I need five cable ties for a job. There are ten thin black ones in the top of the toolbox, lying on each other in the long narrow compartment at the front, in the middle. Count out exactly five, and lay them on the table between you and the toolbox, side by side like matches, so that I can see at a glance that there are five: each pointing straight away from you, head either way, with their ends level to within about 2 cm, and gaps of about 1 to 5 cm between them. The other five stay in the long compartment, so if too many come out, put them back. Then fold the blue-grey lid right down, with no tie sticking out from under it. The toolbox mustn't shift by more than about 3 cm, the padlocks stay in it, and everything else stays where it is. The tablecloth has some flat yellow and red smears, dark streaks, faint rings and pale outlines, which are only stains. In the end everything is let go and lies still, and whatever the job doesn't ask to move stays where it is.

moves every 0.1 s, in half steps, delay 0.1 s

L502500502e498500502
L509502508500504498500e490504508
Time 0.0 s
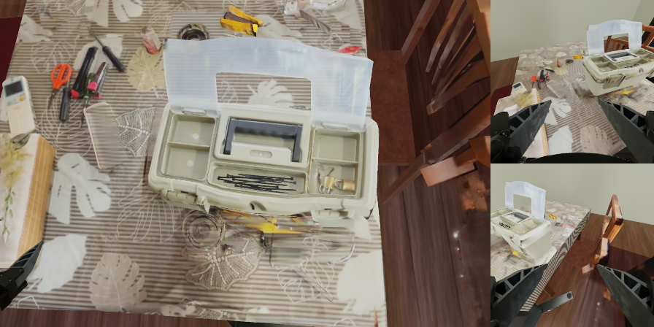C571 R598652272471556577593498537079e589626151 L403654275534558574591500459079e404612154

L521504518498510498500e478506519
L530504526499514496500e468510529
L541504534499518496500e460512540
L550506539499522496500e453514548
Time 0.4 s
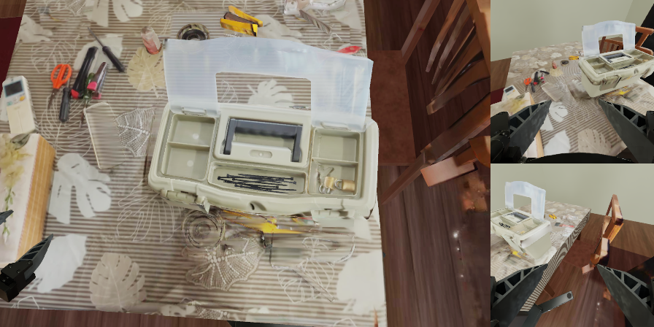C571 R598652272471556577593498537079e589626151 L407654279540558571588498452079e400613158

L561506543497526495500e448514562
L569506547497528495500e444512573
L579506549496532497500e444510586
L587506546494534499500e446506596
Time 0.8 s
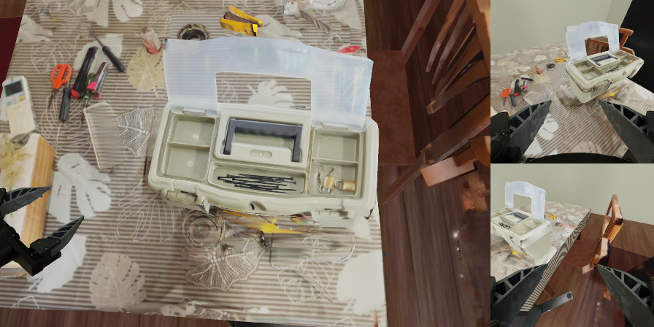C571 R598652272471556577593498537079e589626151 L420656287554558562578494437079e390616171

L594504545494536501500e450502607
L599502540493540505500e457496616
L602502534492540509500e465488626
L602502530492540511500e477480630
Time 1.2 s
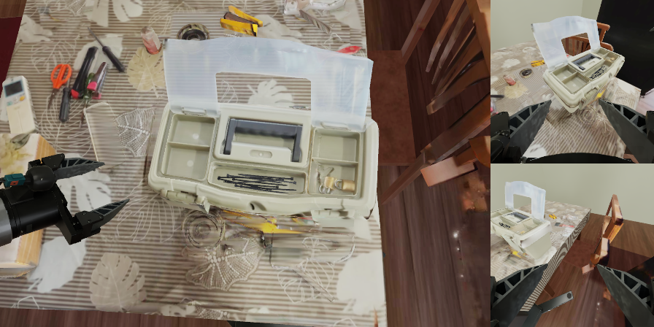C571 R598652272471556577593498537079e589626151 L438657295566561543560491420079e381615192

L601504524491542515500e488472634
L598506520493540519500e502462635
L595508513494540521500e515456631
L590510506493538525500e528448627
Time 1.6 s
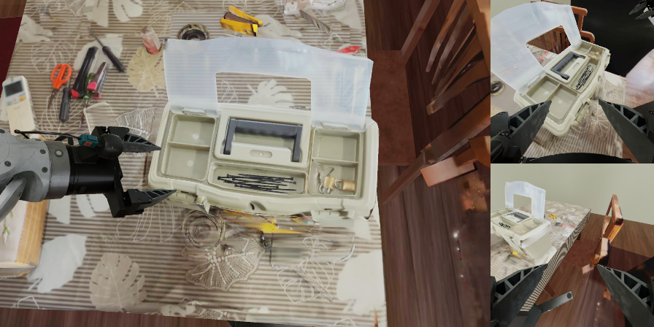C571 R598652272471556577593498537079e589626151 L458658300568571520536491407079e379609218

L581508504497536530500e541440621
L575508501499534530500e553436611
L565512499498532532500e563434601
L557512498500530535500e573434592
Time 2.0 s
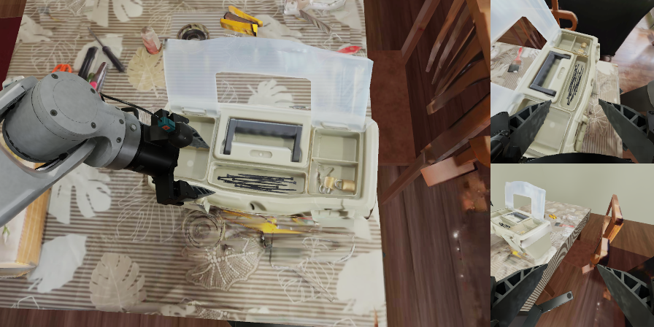C571 R598652272471556577593498537079e589626151 L474661300555583502514493401079e388598241

L549512501502526537500e579434579
L541512499504524537500e583436568
L532510502506522536500e584440554
L526510503506520534500e582444541
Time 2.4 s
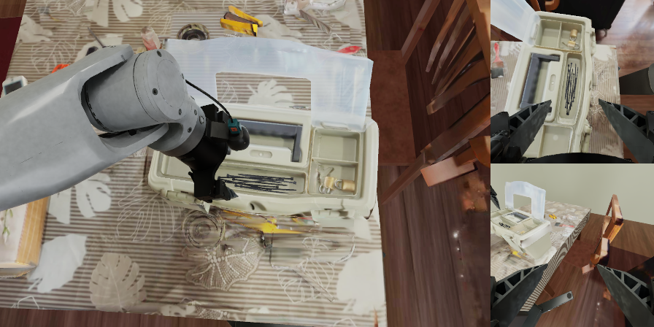C571 R598652272471556577593498537079e589626151 L483663300532595495498495400079e403586256

L520508504507516532500e580450532
L516506503507514528500e575456524
L513504504508512526500e566462516
L509502506506508521500e559470512
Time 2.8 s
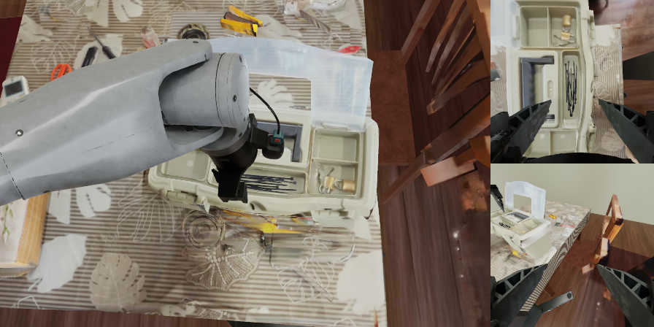C571 R598652272471556577593498537079e589626151 L487665300509600497487498401079e419576263

L507500505505506517500e548476506
L503500505504504513500e534482504
L502500502503504507500e520490502
Le508496499
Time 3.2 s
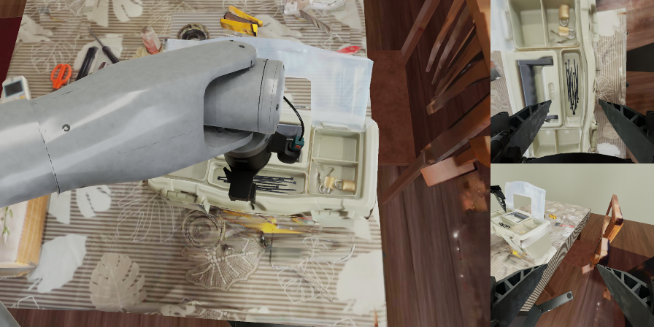C571 R598652272471556577593498537079e589626151 L488665301501600499484500401079e426572264

hold
hold
hold
hold
L511504498500498502460
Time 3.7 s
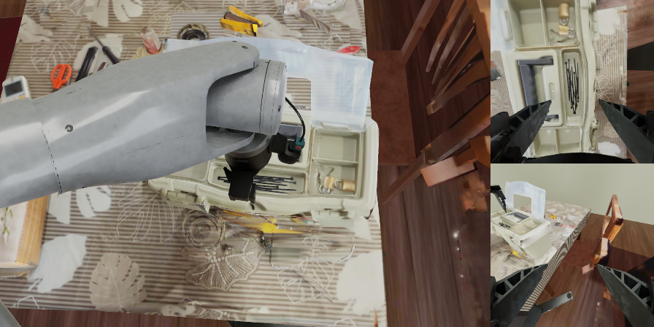C571 R598652272471556577593498537079e589626151 L488665301500600500483500401079e427571264

L521510496500496502460
L527514497498498500460
L527514497498498500463e533492506
L527512497498496500475e538486503
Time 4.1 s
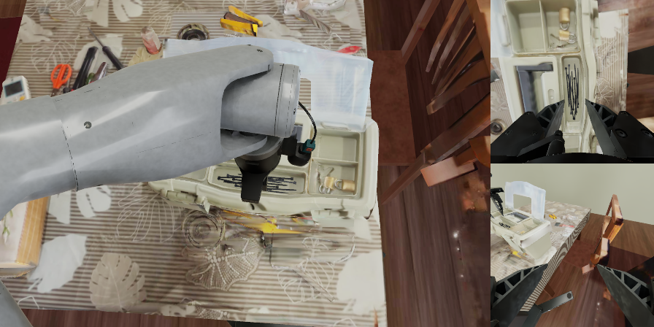C571 R598652272471556577593498537079e589626151 L492667300500600499485499401027e430572266

L525510498500496502490
L525512498
L525514496500498500500
L523512496500496500500e535488498
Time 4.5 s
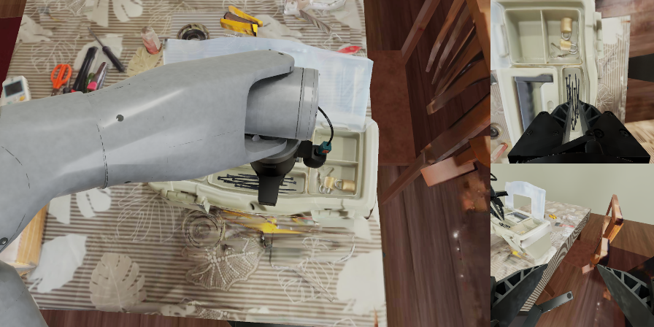C571 R598652272471556577593498537079e589626151 L497669300500600499487499401009e436571267

L517508497e536480492
L510506502
L512510500500498502500
L513512496
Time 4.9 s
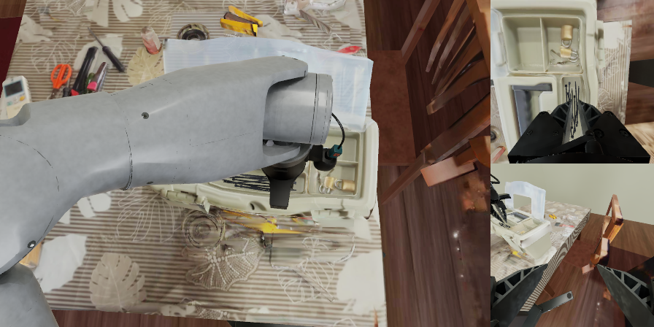C571 R598652272471556577593498537079e589626151 L500671299500600498489498401009e442569267

L513512496e529490495
L511510498498498500500e532484491
L506506503
L506506503
